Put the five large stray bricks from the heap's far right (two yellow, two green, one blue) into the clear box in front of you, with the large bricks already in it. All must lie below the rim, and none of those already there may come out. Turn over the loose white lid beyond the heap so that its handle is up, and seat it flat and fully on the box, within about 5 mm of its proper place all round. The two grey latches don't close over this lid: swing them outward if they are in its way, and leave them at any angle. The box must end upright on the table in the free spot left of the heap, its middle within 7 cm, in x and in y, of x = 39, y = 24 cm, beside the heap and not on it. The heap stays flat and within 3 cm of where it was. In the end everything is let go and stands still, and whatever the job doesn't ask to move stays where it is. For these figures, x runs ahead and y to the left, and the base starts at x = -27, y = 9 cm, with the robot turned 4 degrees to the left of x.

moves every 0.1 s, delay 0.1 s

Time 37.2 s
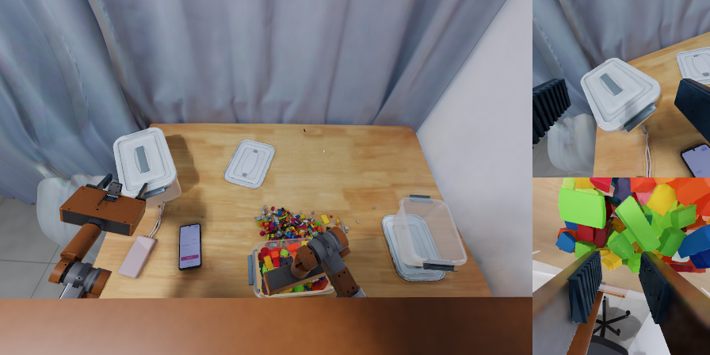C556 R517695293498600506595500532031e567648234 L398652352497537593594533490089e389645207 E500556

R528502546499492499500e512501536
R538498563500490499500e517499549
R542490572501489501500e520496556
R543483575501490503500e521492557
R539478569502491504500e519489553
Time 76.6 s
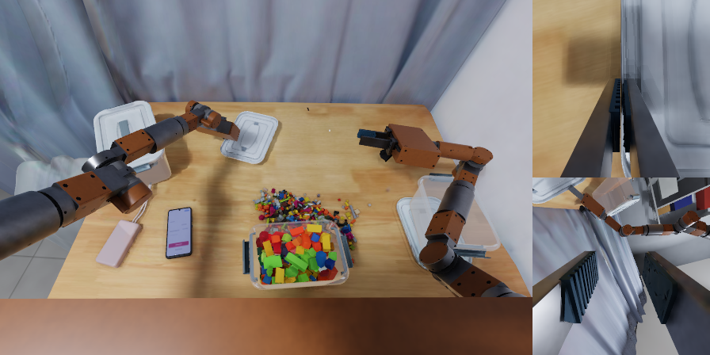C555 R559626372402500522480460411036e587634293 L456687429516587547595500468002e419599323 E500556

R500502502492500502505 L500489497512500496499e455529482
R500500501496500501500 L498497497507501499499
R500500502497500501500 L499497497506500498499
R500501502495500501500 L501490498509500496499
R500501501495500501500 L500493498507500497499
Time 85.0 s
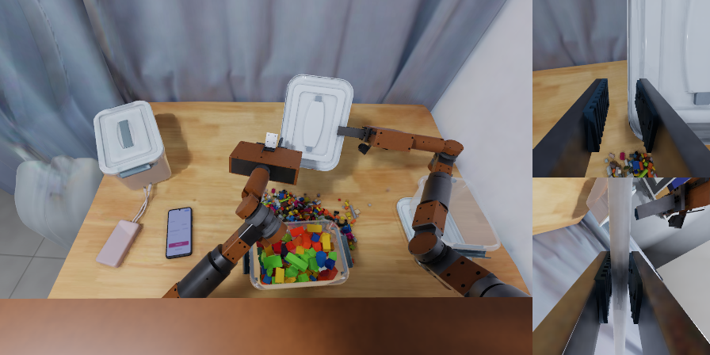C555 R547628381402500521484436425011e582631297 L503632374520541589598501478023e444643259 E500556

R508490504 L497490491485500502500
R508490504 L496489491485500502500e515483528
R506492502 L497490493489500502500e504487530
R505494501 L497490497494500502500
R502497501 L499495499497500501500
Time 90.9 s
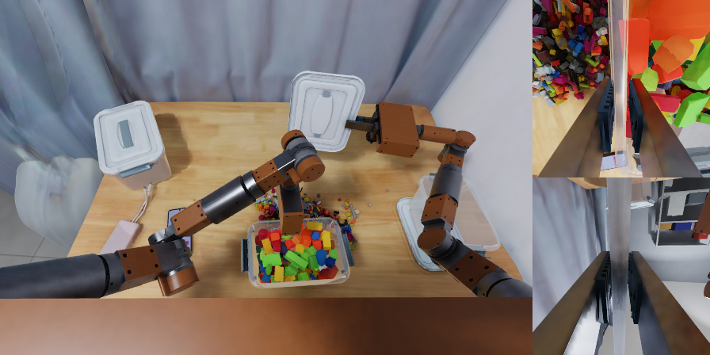C555 R551622383402499521479495402011e586629299 L509664326500599489506489401011e449621296 E500556

R499500500521500495490 L500491500
R500500500519500496490 L501492501
R500500500529500494490 L501490500
R500500500522500494490 L501491500
R500500500520500495490 L500492500
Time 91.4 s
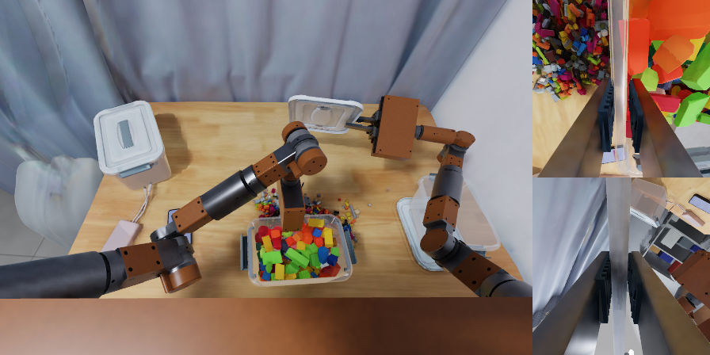C555 R551622383402499521482552417011e588630298 L510658326500599489507489401011e450619297 E500556

R501500500524500495490 L500491500
R500500500523500495490 L501491501
R500500500514500496490 L501494501
R500500500512500497490 L500495500
R500500500516501496490 L500494500e497496506
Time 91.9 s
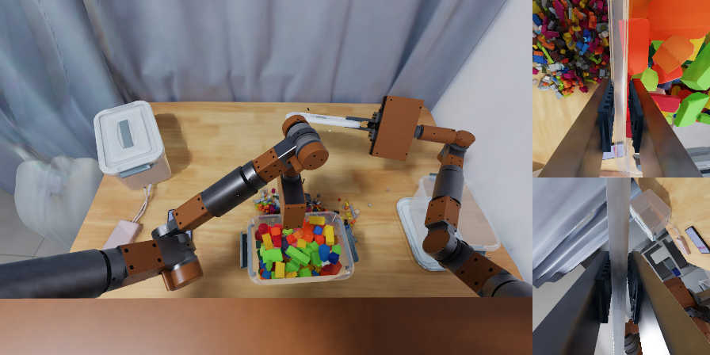C555 R551622383402499521487580441011e589630298 L509655326500599489507490401011e451618298 E500556

R500499500516501496490 L501493500e497495507
R500499500515500497490 L500494501
R500500500513500497490 L500495500
R500500500511500497490 L500495500
R500500500509500498490 L500495500
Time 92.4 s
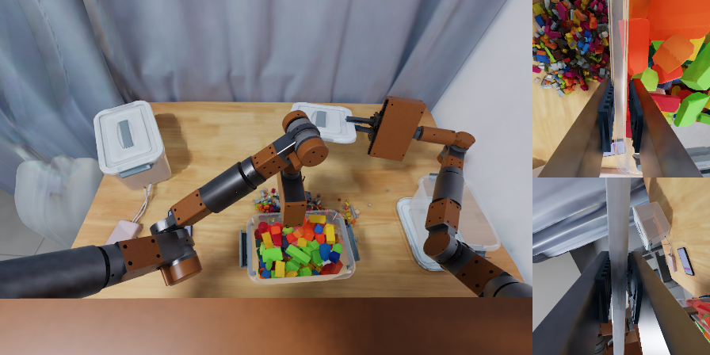C555 R551623383402500521492593465011e590631297 L509652326500599489507490401011e451616300 E500556

R500500500508500498490 L501495500
R500500500509500498490 L501495500
R500499500509500498490 L500496500
R500500500508500498490 L500496500e497496506
R500500500509500498490 L501495500e497495506
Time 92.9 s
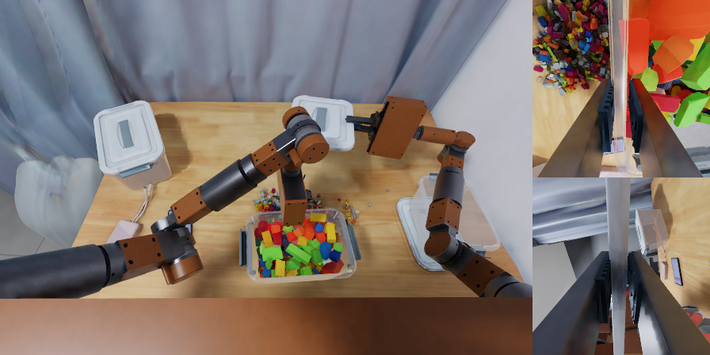C555 R551622383402500521496598482011e590631297 L509650326500599489507489401011e451615300 E500556

R500500500505500499490 L500497501
R500500500505500499490 L500497501
R500499500508500498490 L500496500
R500499500509500498490 L501495500
R500500500507500498490 L501496500
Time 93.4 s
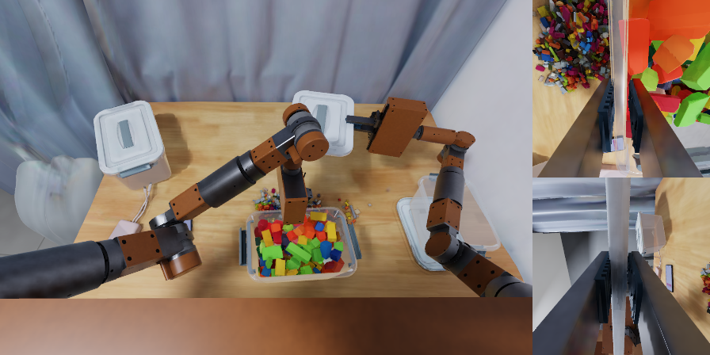C555 R551622383402499521499600496011e591631297 L509649326500599490507490401011e451614302 E500556

L500498500
hold
hold
hold
L495501506500496500490e496501502
L479507521499485501490e484504506
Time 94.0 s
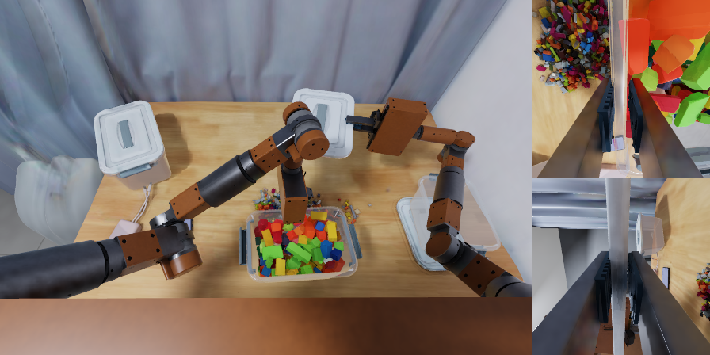C555 R551622383402500521500600500011e591631297 L509648327500599489508489401011e449614302 E500556

L456513540498471501490e468508511
L435515554498460501490e454510515
L419513563499453502490e445509516
L408508565500451502490e442505515
L405502561502452501490e442503512
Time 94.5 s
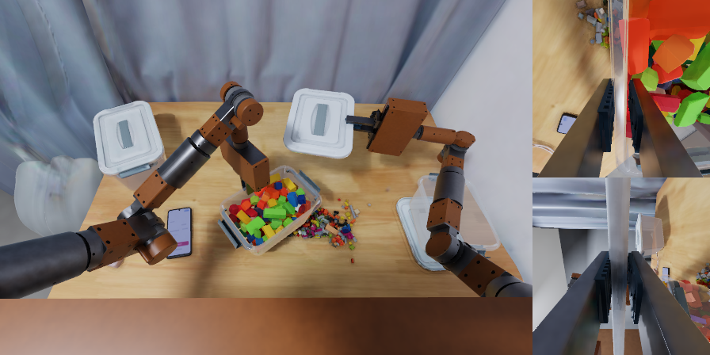C555 R551622383402500521500600500011e591631297 L479654351506599489568488427011e430618308 E500556

L410497552503457500490e447500508
L425495538502466500490e458498506
L454495522501479500490e475498503
L482497509501493500490e490499501
L497499502
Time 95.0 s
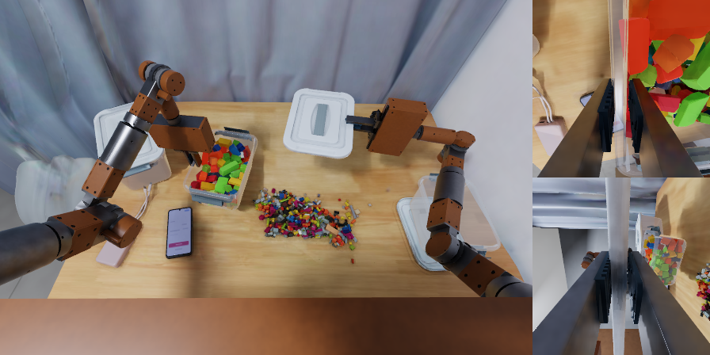C555 R551622383402500521500600500011e591631297 L443654371509600497597490479011e409618312 E500556

hold
hold
hold
L500502500
L500504500
L500509499
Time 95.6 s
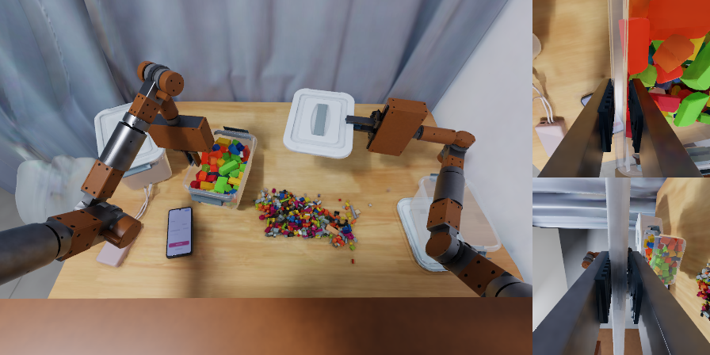C555 R551622383402500521500600500011e591631297 L443654371509600497597490479011e409619311 E500556

L500512500
L500514500
L500513499
L499513499
L499514500
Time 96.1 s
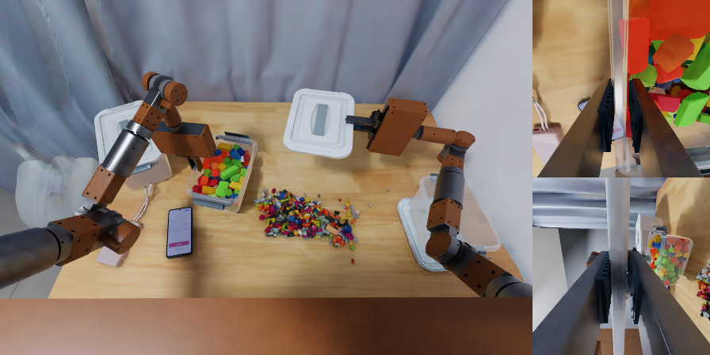C555 R551622383402500521500600500011e591631297 L443661371510600497597490479011e408621309 E500556

L500513500
L500512499
L500509499
L499508500
L500506500
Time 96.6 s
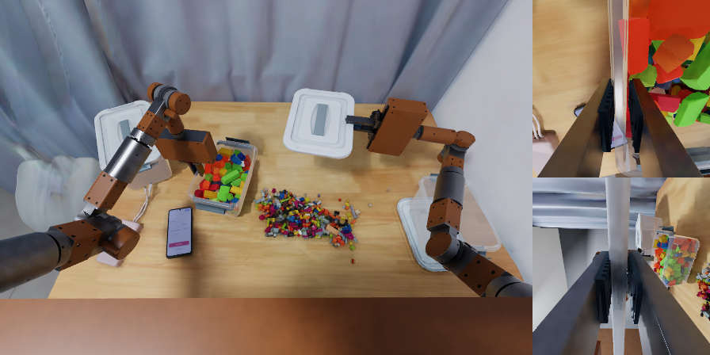C555 R551622383402500521500600500011e591631297 L443666371509600497597490479011e407623307 E500556

L500504499
hold
hold
L500500500500499500518
L500501500500499500518
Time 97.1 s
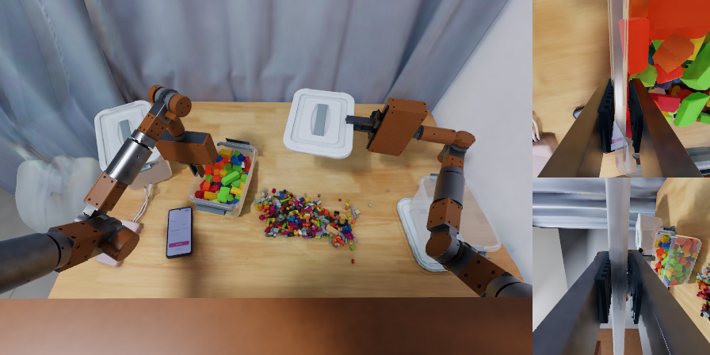C555 R551622383402500521500600500011e591631297 L443668371510600497597490479012e407623307 E500556

L500501500500500500514
hold
L499494500
L499488500
L499485501500500500513
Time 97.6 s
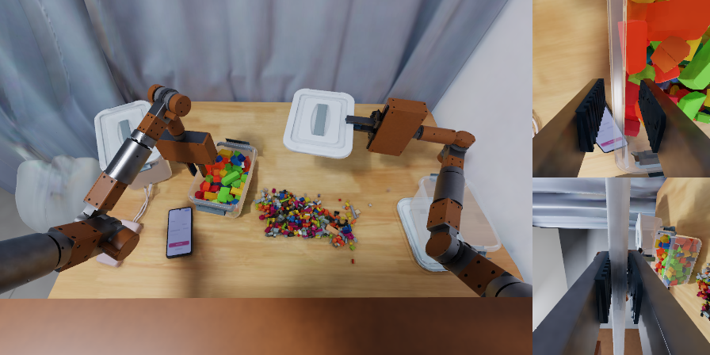C555 R551622383402500521500600500011e591631297 L443667371510599497597490479028e407623307 E500556

L498485501500500500513
L499489501500500500506
L499490501500500500533
L499488500500500500533
L499490501500499500537
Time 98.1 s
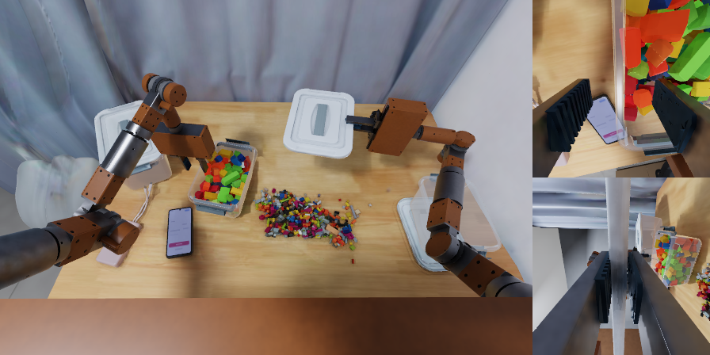C555 R551622383402500521500600500011e591631297 L442660372510599497597490478056e407621309 E500556

L499493501500499500525
L500496500500500500513
hold
hold
hold
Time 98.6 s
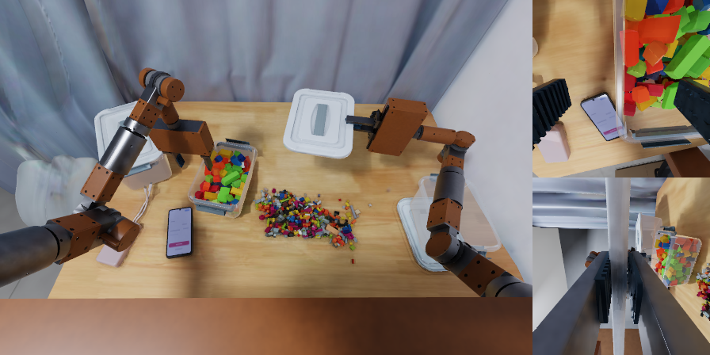C555 R551622383402500521500600500011e591631297 L442658372510599497597490479087e408620310 E500556

L501496501502499502500e501500499
L507486503508498505500e503501499
L516473503515496508500e507502498
L525461500521494508500e510502498
L532452495525493504500e512503497
L536449489525493499500e512503497
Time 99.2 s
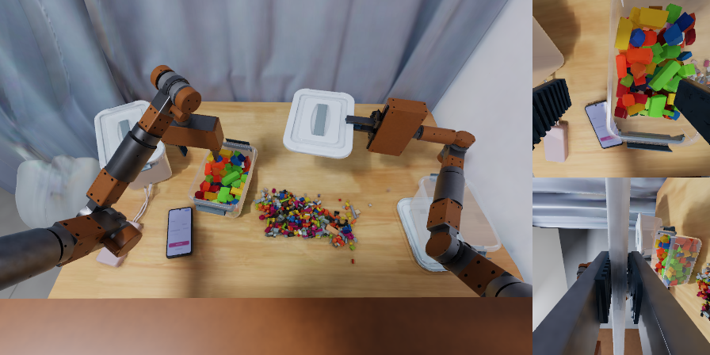C555 R551622383402500521500600500011e591631297 L450643373498597524599505487087e411620310 E500556

L535453484523494495500e512502497
L528462483518496494500e510502497
L518477487510498495500e506501498
L507491494503500498500e502500499
L501499499
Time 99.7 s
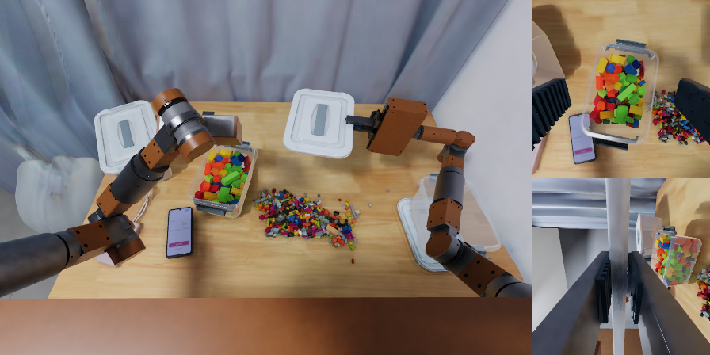C555 R551622383402500521500600500011e590631297 L463625367501585553600500497087e416621309 E500556

hold
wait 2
R484509501499500500490e491503497
R441533500497500498490e467510487
R391557492496500496490e439515474
R359565477497499494490e422514462
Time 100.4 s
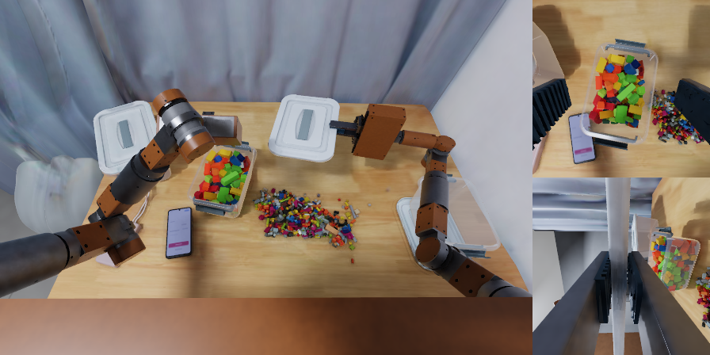C555 R535632384403503523503600498011e582633293 L463624367501585553600501497087e416621309 E500556

R353556463498497494490e421507457
R373537459500497495490e433500461
R419517469501498497490e457497472
R468504486e482498488
R494500497
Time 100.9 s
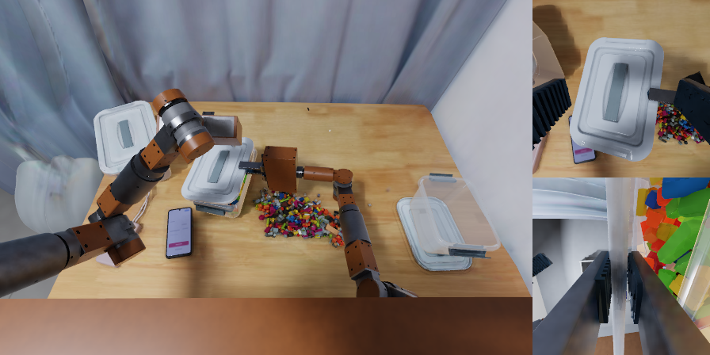C555 R476654368403512519512599497011e551636276 L463624367501585553600501497087e416621309 E500556

hold
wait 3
R501502501
R502504502500500501490
R504506504500501502490
R505509505500501502490
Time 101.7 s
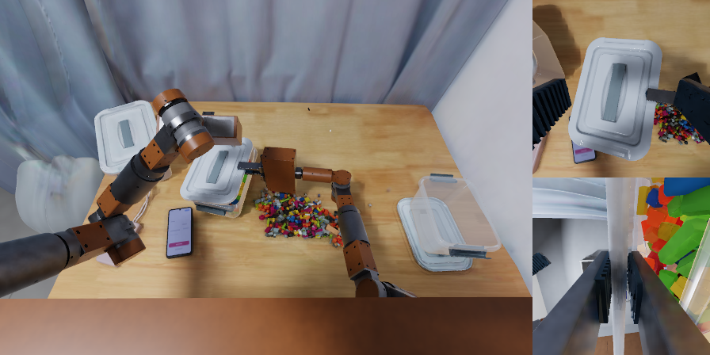C555 R476654368403512520511599497011e550636275 L463624367501585553600501497087e416621309 E500556

R504509504501500502490
R503508504
R502507502
R501505501
R500505500
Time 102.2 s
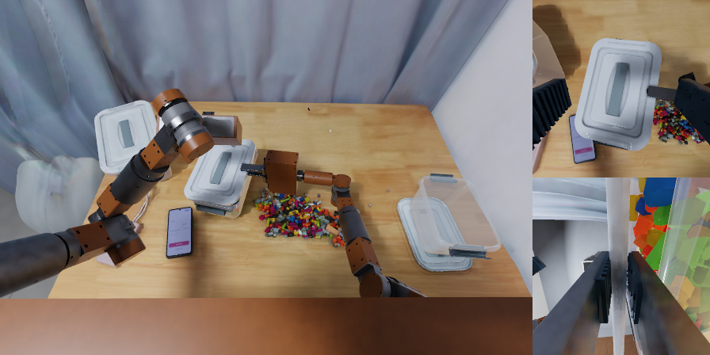C555 R478659370403509521509600498011e553636278 L463624367501585553600501497087e416621309 E500556

R500504500
R502502500
R503500499
R504500499
R505500499
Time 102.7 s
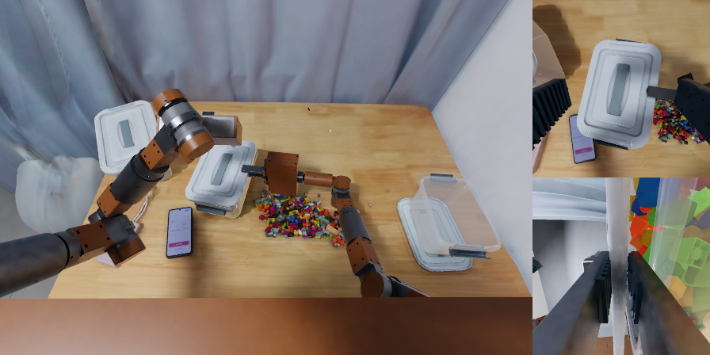C555 R478661370403509521509600498011e553636278 L463624367501585553600501497087e416621309 E500556

R505500499
R503499499
R501499500
hold
R500499500500500501507
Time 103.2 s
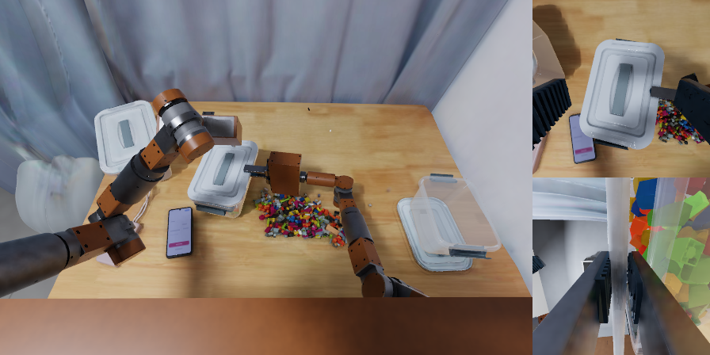C555 R480660370403509521509600498011e554636278 L463624367501585553600501497087e416621309 E500556

hold
R501498500500500500514
R501498500500500500505
R503499499
R507499498
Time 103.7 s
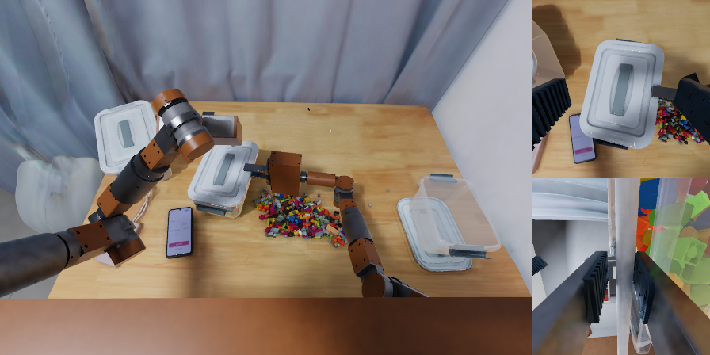C555 R480660370402508521508600498018e554637278 L463624367501585553600501497087e416621309 E500556

R510499498
R510500498
R511500498
R511500498
R510498498500500500509
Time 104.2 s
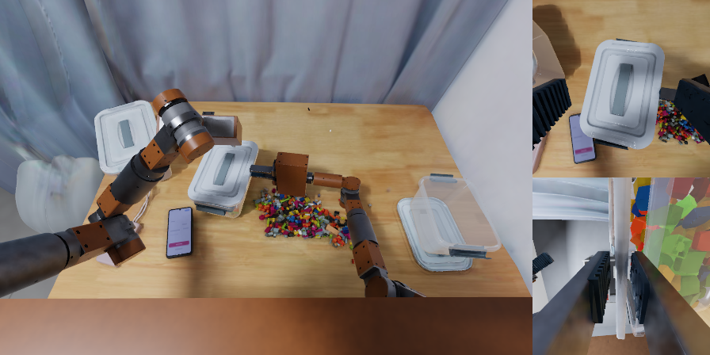C555 R485659369402508521508600498016e556638277 L463624367501585553600501497087e416621309 E500556

R509496498499500500509
R507496499
R508494499500500499515
R509491498500500499515
R507492498500500500507
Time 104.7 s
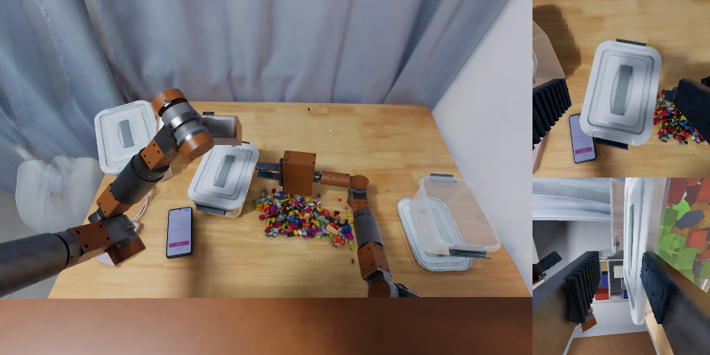C555 R490657368403509521508600498036e557639276 L463624367501585553600501497087e416621309 E500556

R507492498500500500515
R509491498500500500514
R507493499501500500506
R505494499500500500507
R505494499500500500507
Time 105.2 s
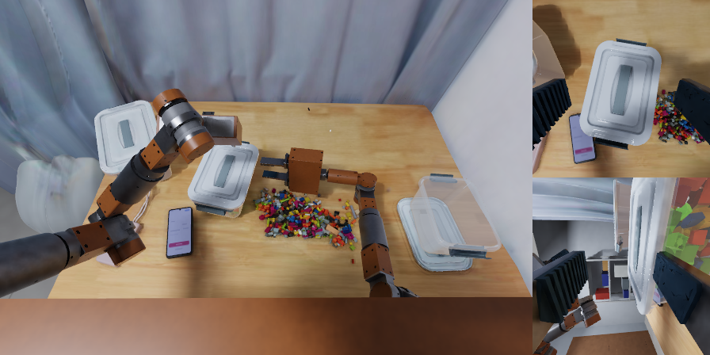C555 R494653367402509520508600498056e558640274 L463624367501585553600501497087e416621309 E500556

R503497499
R501499500
hold
hold
hold
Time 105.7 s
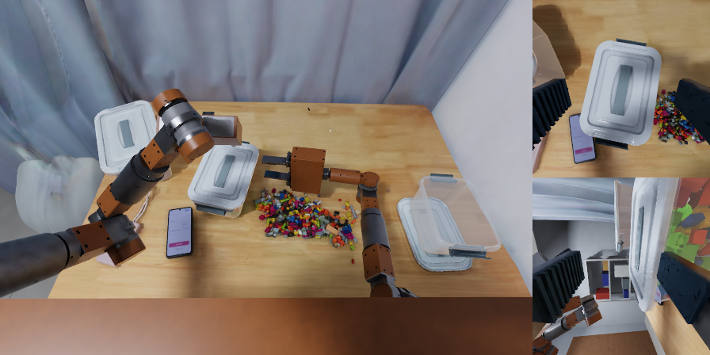C555 R495652367403509521508600498061e558640274 L463624367501585553600501497087e416621309 E500556

hold
hold
hold
hold
hold
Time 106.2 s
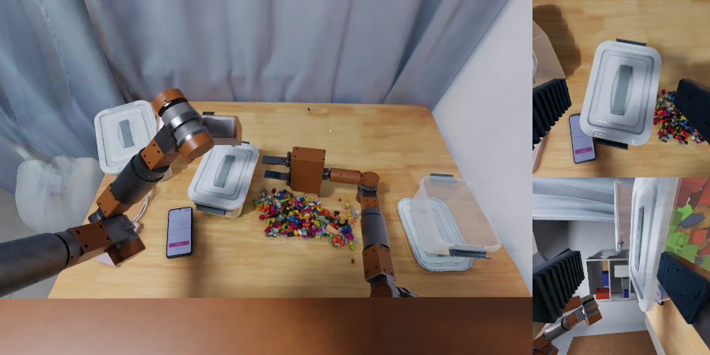C555 R495652367403509521508600498061e558640274 L463624367501585553600501497087e416621309 E500556

hold
hold
hold
hold
hold
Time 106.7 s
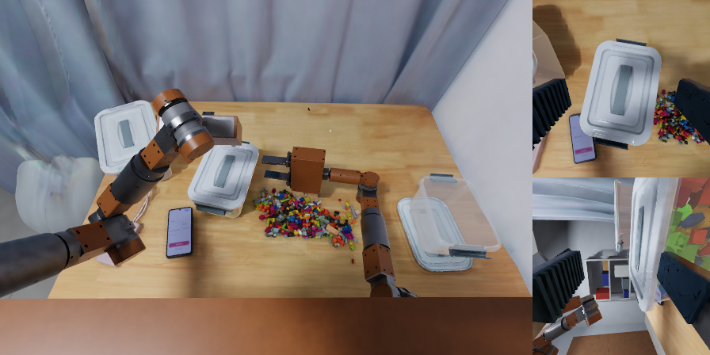C555 R495652367403509521508600498061e558640274 L463624367501585553600501497087e416621309 E500556

done
